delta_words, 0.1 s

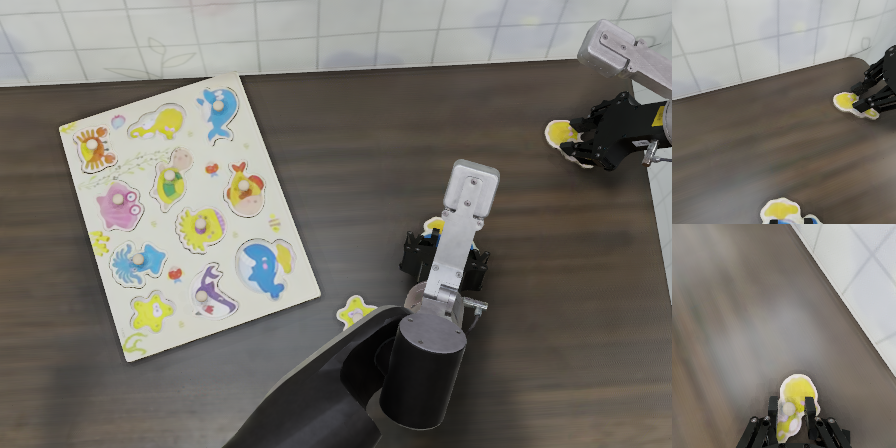R 279 948 431, -53 81 25, 43 0 90, 25. L 123 949 301, 20 71 68, 96 -1 -27, 25. Camera 978, 0 95 32, 100 0 0

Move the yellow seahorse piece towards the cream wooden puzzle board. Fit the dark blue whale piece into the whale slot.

R left 2 down 9 tipaway 0 L left 2 down 8 away 2 tipleft 1 open 1
